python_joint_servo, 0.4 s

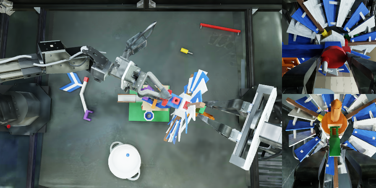R joints 19 -32 26 144 -61 52, 3 -133 322, 30 70 -65, -91 40 1, 17. L joints 22 7 24 65 -52 -142, 34 -55 270, -40 -92 -5, 0 -5 100, 42. Camera 2 -4 694, 9 2 -100, 1 -100 -2
right.servo_j([0.327, -0.563, 0.460, 2.514, -1.066, 0.907])
right.gripper.move(0.017)
left.servo_j([0.388, 0.123, 0.421, 1.132, -0.907, -2.485])
left.gripper.move(0.042)

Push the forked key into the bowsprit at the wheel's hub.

right.servo_j([0.328, -0.554, 0.421, 2.530, -1.099, 0.881])
right.gripper.move(0.000)
left.gripper.move(0.000)
